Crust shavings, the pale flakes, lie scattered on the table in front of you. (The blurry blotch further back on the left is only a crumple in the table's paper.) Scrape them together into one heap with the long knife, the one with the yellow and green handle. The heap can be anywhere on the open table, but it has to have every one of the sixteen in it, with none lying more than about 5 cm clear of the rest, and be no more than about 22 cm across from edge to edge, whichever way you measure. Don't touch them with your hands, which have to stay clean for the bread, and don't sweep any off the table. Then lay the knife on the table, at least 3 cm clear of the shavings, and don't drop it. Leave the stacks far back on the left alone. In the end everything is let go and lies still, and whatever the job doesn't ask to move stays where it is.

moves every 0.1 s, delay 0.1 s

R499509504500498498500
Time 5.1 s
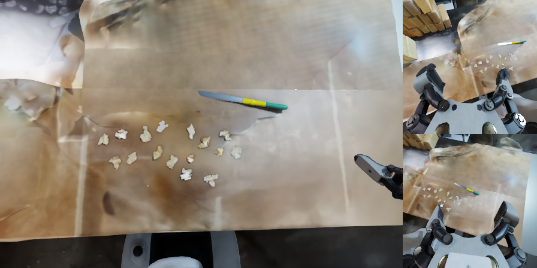C579 R587600270474557578595500532121e636615171 L419599268523558578596498473120e374605160

R498517507499495495500
R498534513497491491489
R497545519497488488489e499493497
R496560524496486485483e500496505
R496568526495485482488
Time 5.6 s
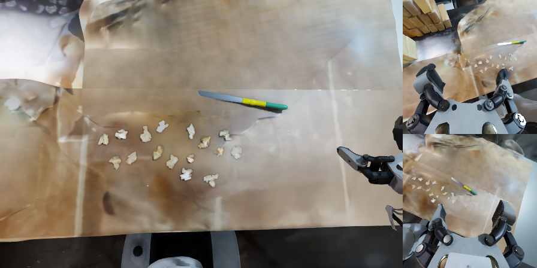C579 R586617278472562573587483547108e636616173 L419599268523558578596498473120e374605160

R493571526494483482483
R491569527495482483488
R492568527495483484483
R491569527495483484488
R491568527495483484483
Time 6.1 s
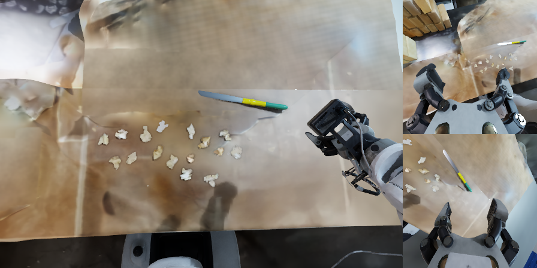C579 R584651292476576560559462571082e635627188 L419599268523558578596498473120e374605160

R492568527494483484488
R492568527495483484483
R492568527495483484489
R492562523495485485486
R492555521496486487491
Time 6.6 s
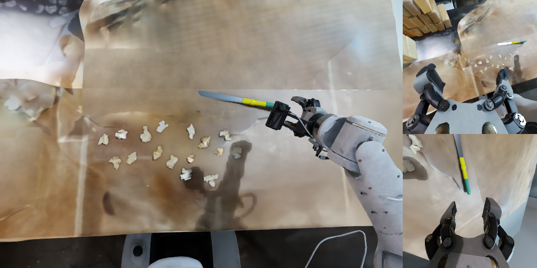C579 R582681305484585550525455586061e628642204 L419599268523558578596498473120e374605160

R493539516497490491491
R495528511498494494495e493501513
R497513506499497497500e499495507
R501504501
R501499501
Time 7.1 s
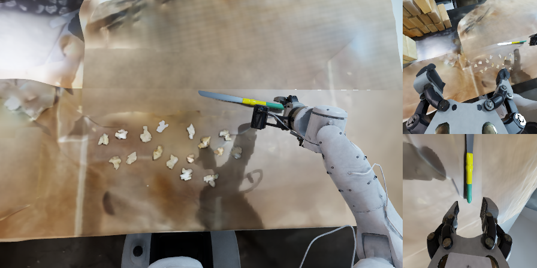C579 R579696311489589545507456589051e623647212 L419599268523558578596498473120e374605160

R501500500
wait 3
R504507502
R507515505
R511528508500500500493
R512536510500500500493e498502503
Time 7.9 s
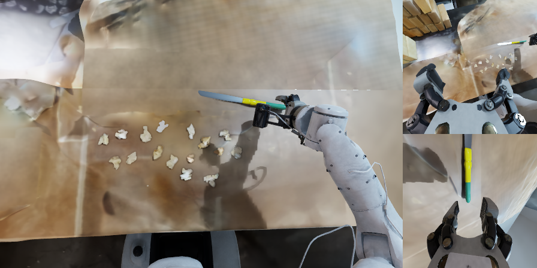C579 R582700314489588546507455589049e622648213 L419599268523558578596498473120e374605160

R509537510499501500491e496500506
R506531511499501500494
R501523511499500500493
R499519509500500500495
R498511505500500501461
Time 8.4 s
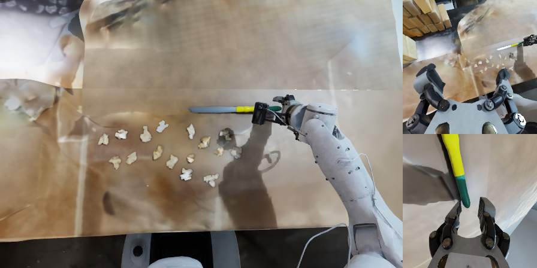C579 R585715319490589545508455589037e620650215 L419599268523558578596498473120e374605160

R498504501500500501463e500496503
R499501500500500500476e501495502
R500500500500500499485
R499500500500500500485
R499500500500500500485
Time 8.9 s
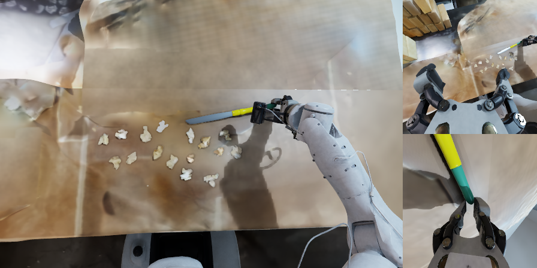C579 R585716319490589545508456589016e619649216 L419599268523558578596498473120e374605160

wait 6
R500500500500500500517
R500500500500500500517
R500500500500500500515
hold
hold
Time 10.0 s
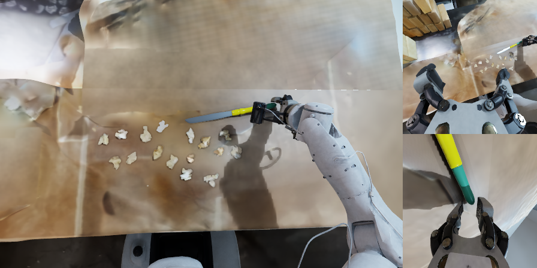C579 R585716319490589545508456589031e619649216 L419599268523558578596498473120e374605160

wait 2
R499493497
R498487493
R496481491500494500510
R494479489500489500510
R490482492501483500510e510481496
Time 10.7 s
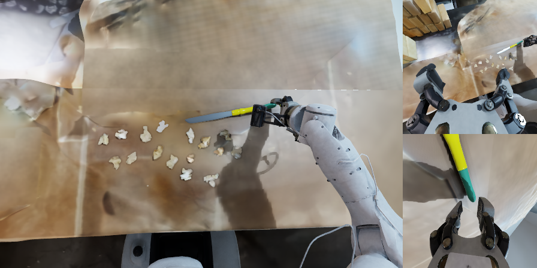C579 R582710315486589543501457590040e621646215 L419599268523558578596498473120e374605160

R488487494501478500505e508480500
R492492495500480499500
R495494497500485499500
R499497499500493500500
R502499500e502493501
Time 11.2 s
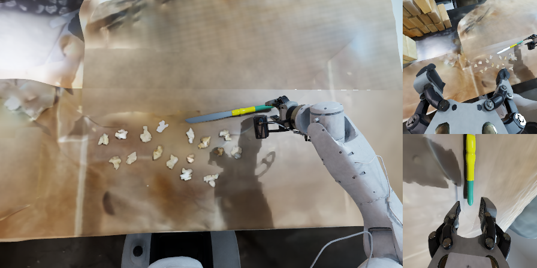C579 R576706312473589538474456586044e624641214 L419599268523558578596498473120e374605160

R503500500e502494500
R503500500
R503500500
R502500500
R502501500
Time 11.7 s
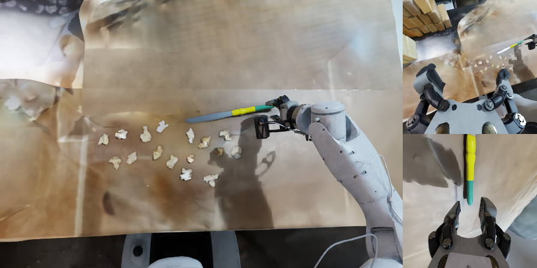C579 R577706313473589538475456586044e624640215 L419599268523558578596498473120e374605160

hold
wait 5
R498505503
R497511506
R494518508500501500495
R493522508499501500495e492499513
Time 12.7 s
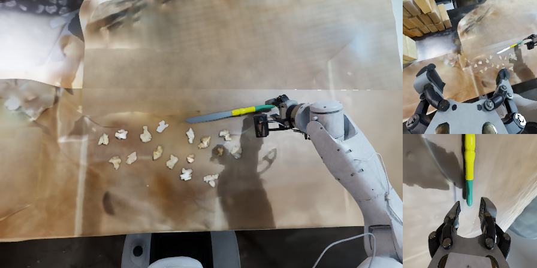C579 R577709315474588539476455586043e622640216 L419599268523558578596498473120e374605160

R493521507499500500493e492496513
R495515507
R497507505500500499461
R498502501500500500463
R499500500500500500476
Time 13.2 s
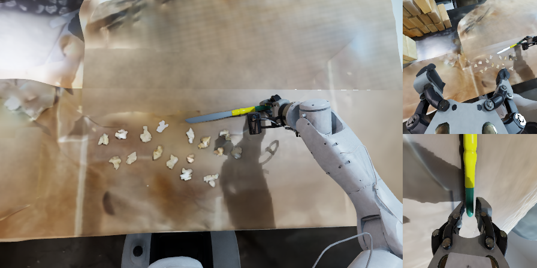C579 R575716317474589538476456586021e620640220 L419599268523558578596498473120e374605160

R499500500500500500484
R499500500500500500484
R498500500500499500484
hold
hold
hold
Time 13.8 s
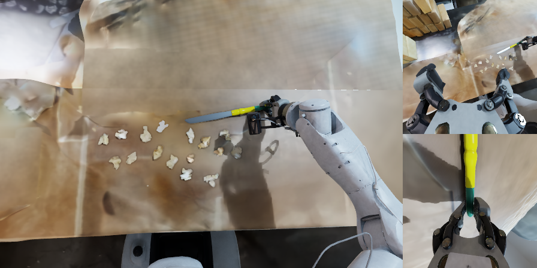C579 R575716317474589538475456586017e620640220 L419599268523558578596498473120e374605160

hold
R500491500
R501482499
R505472491498505500490
R509468483496509500490
R513476466492515500490e516480482
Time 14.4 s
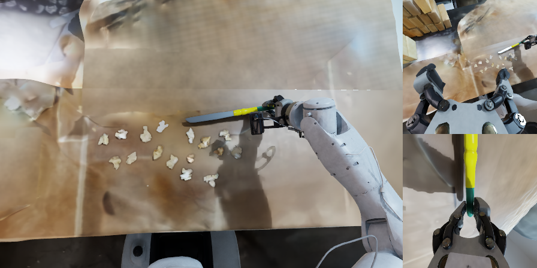C579 R576709314476590536479459589017e622638218 L419599268523558578596498473120e374605160

R517485453488521500490e518478478
R519495442484524500490
R516498438484525502490
R510500436484526504490
R507500435483527505490
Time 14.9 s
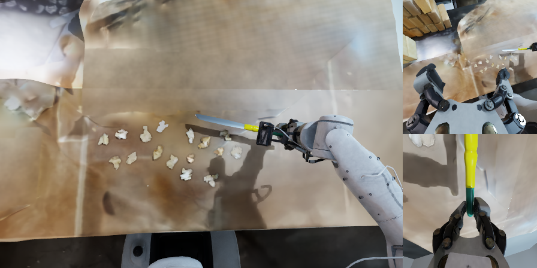C579 R584705285485597518524486596017e630630205 L419599268523558578596498473120e374605160

R502500437484527507490
R499501438485527509490
R494502440486527511490
R491503442486528511490
R485502446487528513490
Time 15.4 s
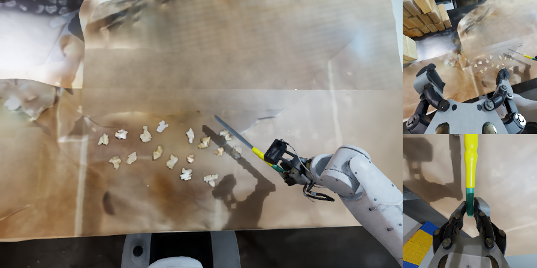C579 R582705254472596501567519571017e635626186 L419599268523558578596498473120e374605160

R482502448489527515490
R480503453491527516490
R478503456491528516490
R476502461493528517490
R474502465495528517490
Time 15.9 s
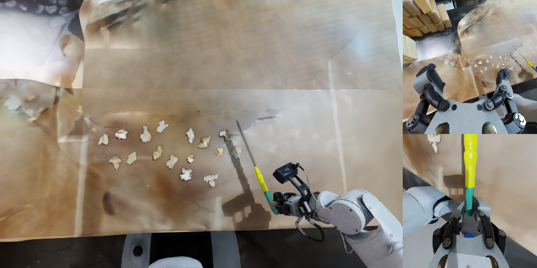C579 R571706233446584507582550528017e634619165 L419599268523558578596498473120e374605160

R473503470497528518490
R471503474498528518490
R477502481499522514490e491483482
R482501486499516511490e494487491
R491502492499508506490
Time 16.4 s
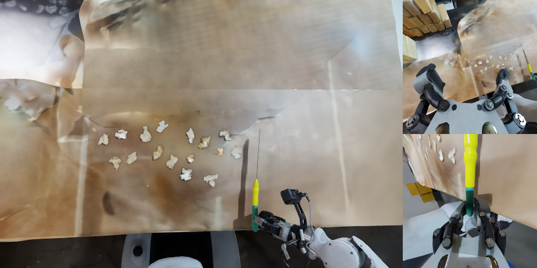C579 R559706224434567532570571494017e630612151 L419599268523558578596498473120e374605160

R497502495499503502490
hold
hold
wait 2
R499509498
R498518497500499500490
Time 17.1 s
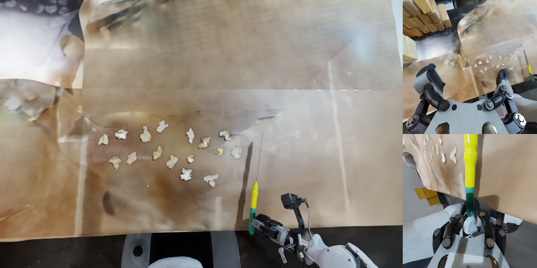C579 R558708223433566534568573492017e630612152 L419599268523558578596498473120e374605160

R497525495
R497528495
R486518499498499500490
R476506504497498500490
R464499509
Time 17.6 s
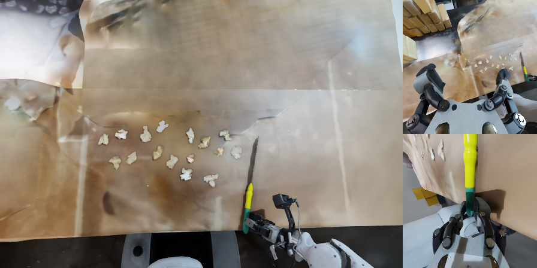C579 R553717222433568531569572491017e634618163 L419599268523558578596498473120e374605160

R459498511
R455498509
R455498509
R455498509
R455498509499498501490
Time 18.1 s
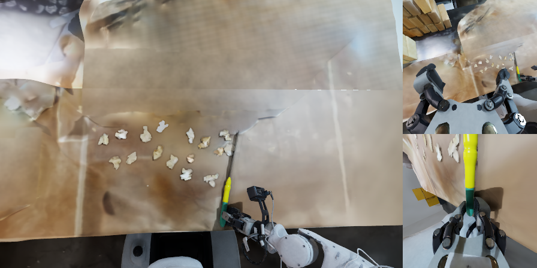C579 R533717228434568532569572491017e635628183 L419599268523558578596498473120e374605160

R455498508
R455497509
R455498509
R455499508
R455499507499499501490e472530538
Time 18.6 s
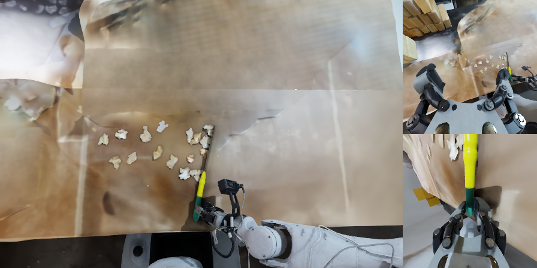C579 R512717232433568530569572491017e626641207 L419599268523558578596498473120e374605160

R455499508e470531532
R455499508
R455499507
R459499506
R464498506
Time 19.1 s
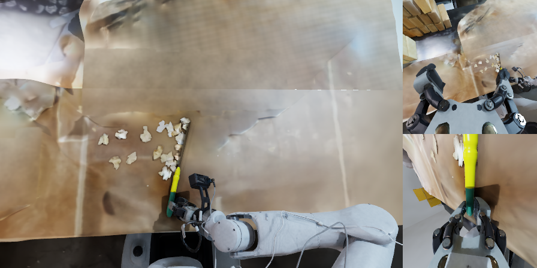C579 R490717235433568529569572490017e613652221 L419599268523558578596498473120e374605160

R488488502
R511477499
R518473499
R513473500
R506484501
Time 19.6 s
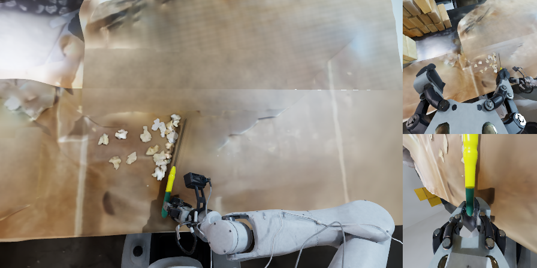C579 R492708235433568529569572490017e612652223 L419599268523558578596498473120e374605160

R501493502
hold
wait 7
R491500499499498500490
R482500498499497500490
R465500498499497501490
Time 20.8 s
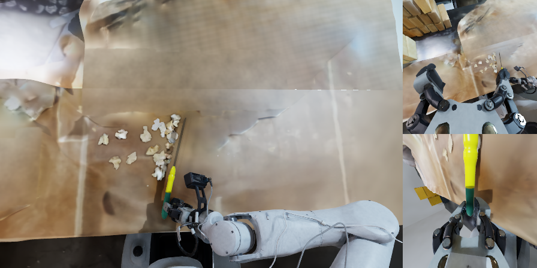C579 R489706234432568527569572491017e608653225 L419599268523558578596498473120e374605160

R452500497500496501490
R441500494500495501490
R436500493500495500490
R433500493500495500490
R432499494500495501490e432503518
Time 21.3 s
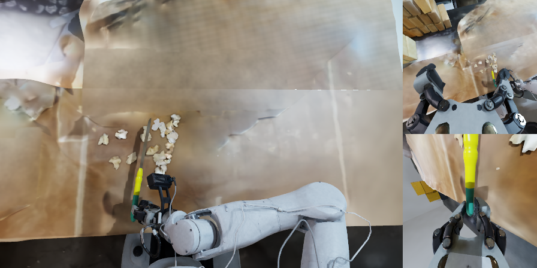C579 R464707232430568522569572496017e586660234 L419599268523558578596498473120e374605160

R433500495499495500490e434496514
R435500496501494500490
R442501496500495500490
R449502497500496500490
R465511499
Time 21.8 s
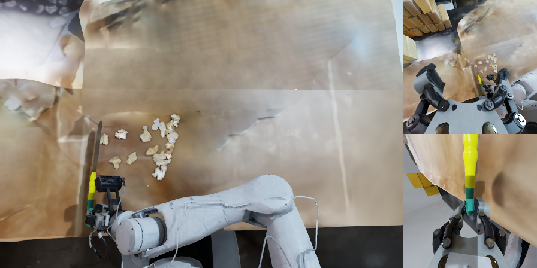C579 R430707229428568514569573502017e555660239 L419599268523558578596498473120e374605160

R477518500e476494498
R492527500500499499490e489498498
R499529499
R513520501499499499490
R523509499
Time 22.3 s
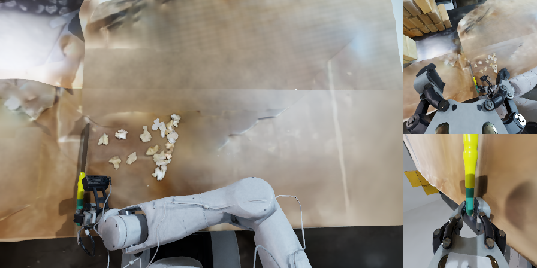C579 R425716229428568513569573503017e550659238 L419599268523558578596498473120e374605160

R531502501499498500490
R535502500
R538502500499498499490
R539502499
R540502500e540499500
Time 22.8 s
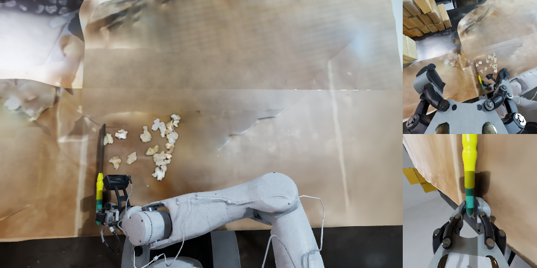C579 R442716229427568510569573504017e564658240 L419599268523558578596498473120e374605160

R540502499499499500490e541499497
R540501497499498500490
R540501496
R540502497499499500490
R540502496499498500490
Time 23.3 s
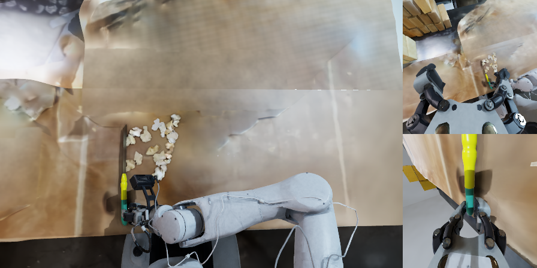C579 R461716228427568508568573505017e583655239 L419599268523558578596498473120e374605160

R536502497
R531501497
R508491499
R489481501e493503502
R486474499500497501490e493500504
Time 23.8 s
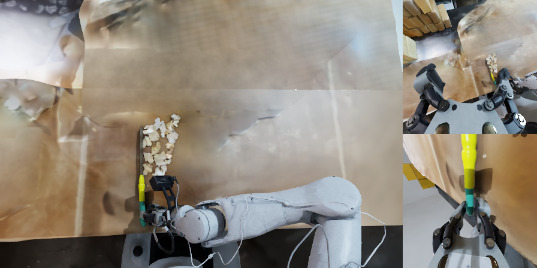C579 R470714228428569507569572506017e594649238 L419599268523558578596498473120e374605160

R495475494499495501490
R518485487500487500490
R535492482501481500490
R555500481501474499490
R564501480500468499490
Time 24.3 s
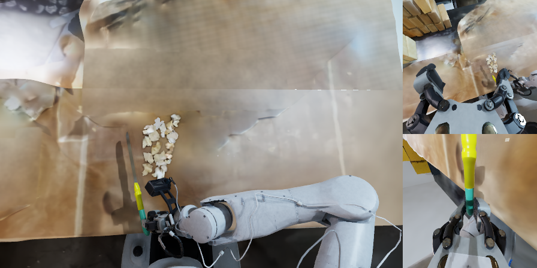C579 R480706218427567484563574525017e600641237 L419599268523558578596498473120e374605160

R567503490501467498490
R563503497501467499490e522477487
R548503504501474499490e512488492
R533502506501482499490
R515501504501491499490
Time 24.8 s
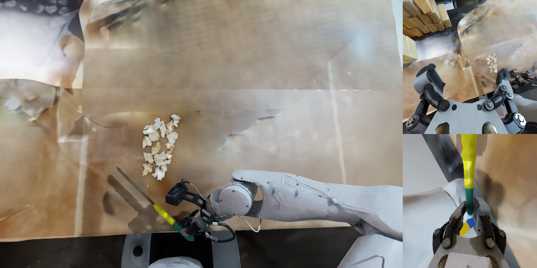C579 R506706214446568450542573554017e610629233 L419599268523558578596498473120e374605160

R505502503
hold
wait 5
R503509502
R505519504
R506526505
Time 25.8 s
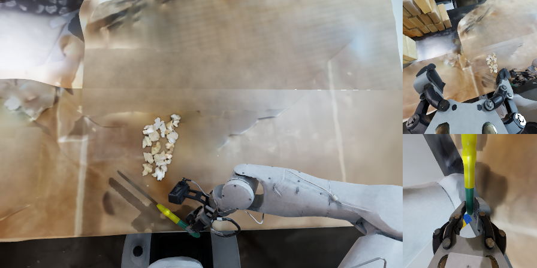C579 R509710216447569450541572556017e610629234 L419599268523558578596498473120e374605160

R506528505
R510517512500497500490
R514506518499495500490
R517501527500493499490
R518501532500493499490
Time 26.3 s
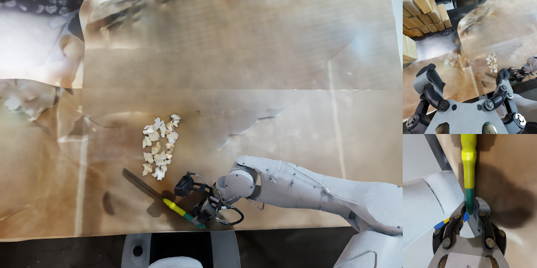C579 R515717222451568445537573558017e608631235 L419599268523558578596498473120e374605160

R519501536500493499490e492502506
R520501538501492499490e490504506
R518500539501492499490
R516500539500492500490
R515501540500492500490
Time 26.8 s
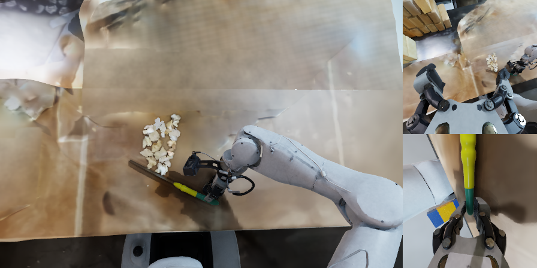C579 R525717240462568438527573563017e601632239 L419599268523558578596498473120e374605160

R514501541500492499490
R511501537500493499490
R509501533500494500490e471497514
R501490509e488484508
R496480490
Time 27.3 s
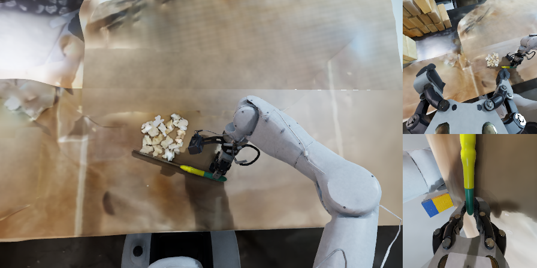C579 R530716255470568434520573566017e592631244 L419599268523558578596498473120e374605160

R494474484
R496474487
R497484494e503482499
R498494498e499488501
hold
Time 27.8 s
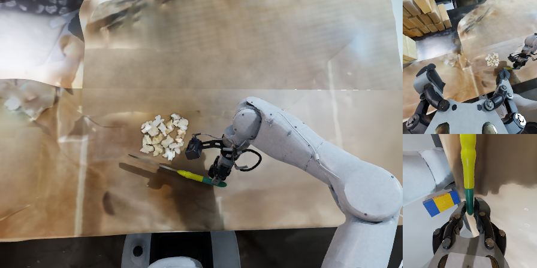C579 R528707250470568434520573566017e594623244 L419599268523558578596498473120e374605160

hold
hold
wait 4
R504500508505501498490
R508500516510502496490
R517499529519503493490
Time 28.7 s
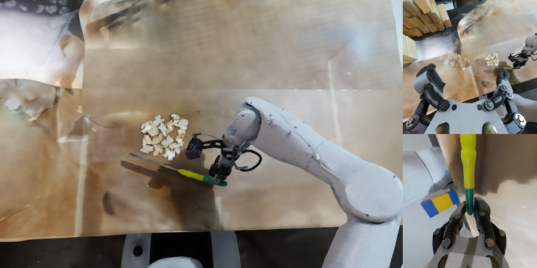C579 R529707253471574439523567570017e595619243 L419599268523558578596498473120e374605160

R524499538525504491490e513469490
R527496545528504489490e514469488
R530496548529504487490
R528497547529504488490
R528498546529504487490
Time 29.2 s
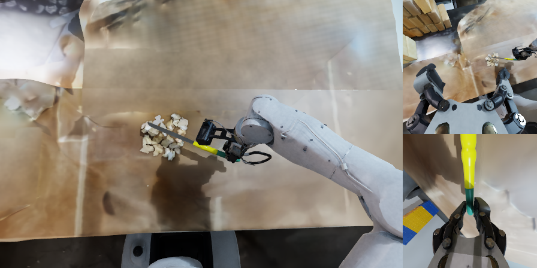C579 R543707277486598485538520590017e600608239 L419599268523558578596498473120e374605160

R527498546528504486490
R527498545528503486490
R523501540525503487490e499501501
R520504533521502488490e495506505
R512514521513501492490
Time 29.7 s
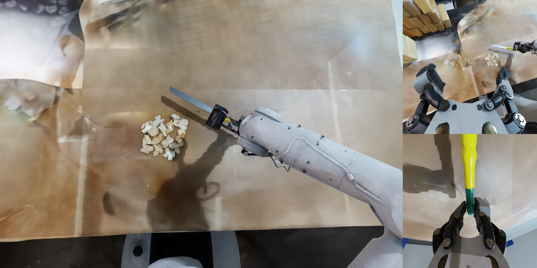C579 R556707300510594533542467584017e601605238 L419599268523558578596498473120e374605160

R508522513508501494490
R505524506504501497490
R503522501
R502513500
R502505500
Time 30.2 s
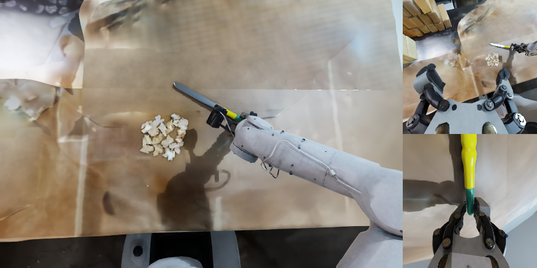C579 R558716303514591539541459582017e598609241 L419599268523558578596498473120e374605160

R501500501
hold
R500500501500500500518
R500500501500500500518
R500500501500500500515
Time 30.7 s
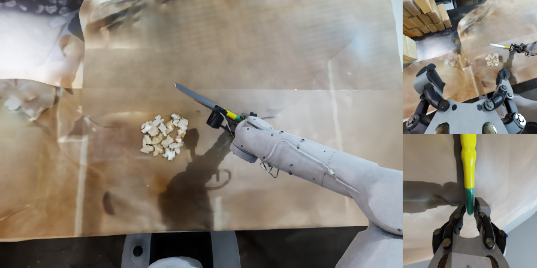C579 R558716303514591539541459582030e598609241 L419599268523558578596498473120e374605160

hold
hold
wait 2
R499493497
R498486494
R496473491501501500513
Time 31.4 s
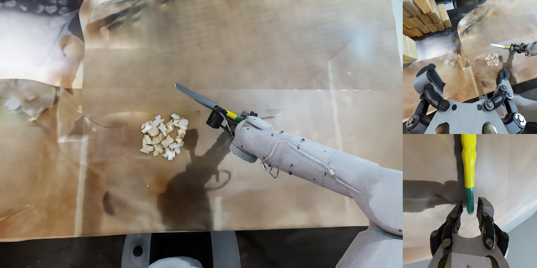C579 R557714302514591539540459582033e599607240 L419599268523558578596498473120e374605160

R496464490501501500513
R495458492501500500525
R497456494500500500518
R498464496500500500519
R499473498501500500510e509493491
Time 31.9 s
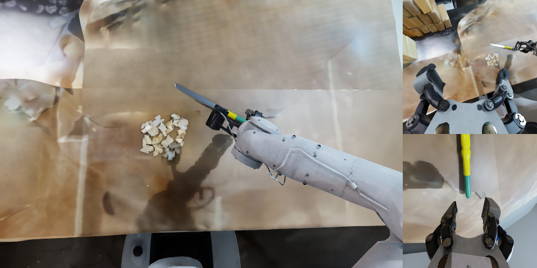C579 R555695298515591539541459582064e602600236 L419599268523558578596498473120e374605160

R499487498501500500506e507500495
R499495499
hold
hold
hold
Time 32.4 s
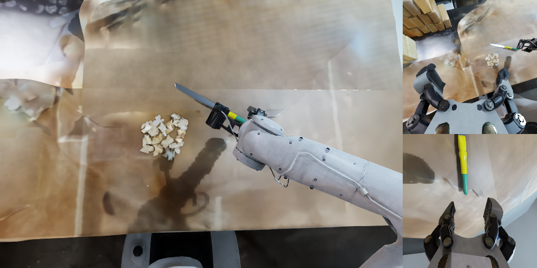C579 R555692298514591540540458581069e603598234 L419599268523558578596498473120e374605160

hold
hold
hold
hold
hold
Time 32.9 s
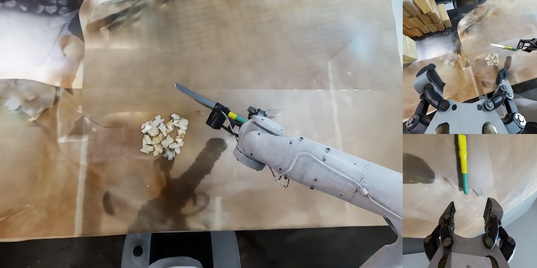C579 R555692298515591539541458581069e604598234 L419599268523558578596498473120e374605160

hold
hold
hold
hold
hold
